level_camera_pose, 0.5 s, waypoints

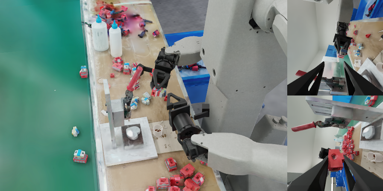R 52 840 872, -24 0 -97, -12 99 3, 37. L 99 799 776, -29 3 96, 13 99 1, 52. Camera 1027, 0 71 71, 100 0 0
R513710468476500403488599503037 L525700444471503596513599501052

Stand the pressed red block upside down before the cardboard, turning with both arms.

R516707468471500404499600500031 L525706448476508597495599491052
